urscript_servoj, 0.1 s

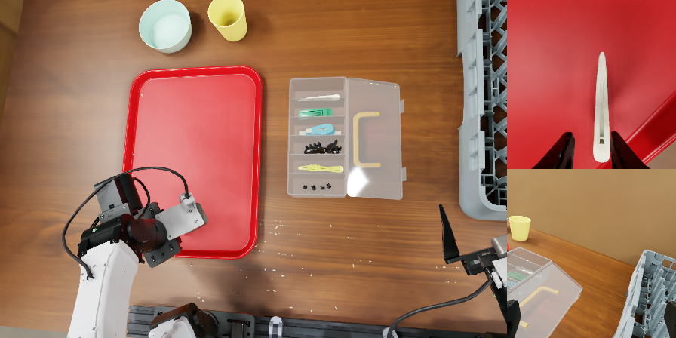R joints -2 2 2 0 -21 -13, 237 -194 206, 94 34 -2, 34 -92 22, 94. L joints 27 73 33 -43 -1 82, 178 333 42, 10 5 -99, -83 -55 -11, 25. Camera 149 3 869, 19 19 -96, 5 -98 -18
servoj([-0.0387, 0.0389, 0.0317, 0.0056, -0.3711, -0.2341]) # right
rq_move(0) # right
servoj([0.4632, 1.2778, 0.5811, -0.7592, -0.0163, 1.4243]) # left
rq_move(186) # left

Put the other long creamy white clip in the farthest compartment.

servoj([0.4705, 1.4125, 0.5981, -0.7399, -0.0161, 1.4225]) # left
rq_move(184) # left
